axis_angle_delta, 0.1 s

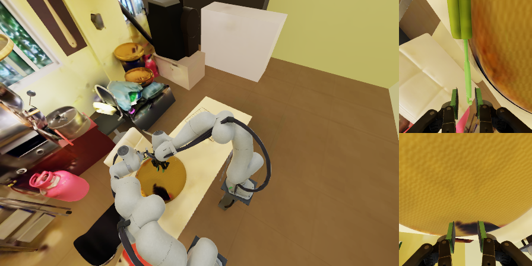R 530 -22 116, -13 38 -92, -95 -31 0, 38. L 769 -2 76, 24 -17 -96, -77 57 -29, 29. Camera 63 148 1184, 31 -48 -82, -85 -53 0

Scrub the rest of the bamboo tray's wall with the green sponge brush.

right position: 0.0 0.0 0.0; gripper: 3.8
left position: 0.1 -0.5 0.1; rotation: -0.50 -0.03 -0.87 1.8; gripper: 2.9
